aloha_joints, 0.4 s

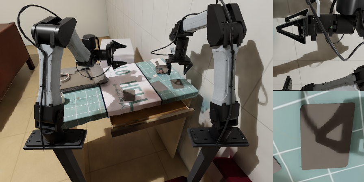R joints 12 116 92 -66 0 10, 376 -227 81, 0 0 -100, 4 -100 0, 85. L joints -11 121 61 58 78 -89, 399 63 173, 1 -100 -1, 2 -1 100, 90. Camera -353 16 521, 79 -2 -62, -2 -100 1
[-0.191, 2.109, 1.073, 1.005, 1.370, -1.559, 0.92, 0.216, 2.032, 1.610, -1.153, 0.001, 0.177, 0.86]

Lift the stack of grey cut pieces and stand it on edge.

[-0.191, 2.109, 1.073, 1.005, 1.370, -1.559, 0.92, 0.200, 2.078, 1.591, -1.096, 0.003, 0.164, 0.87]
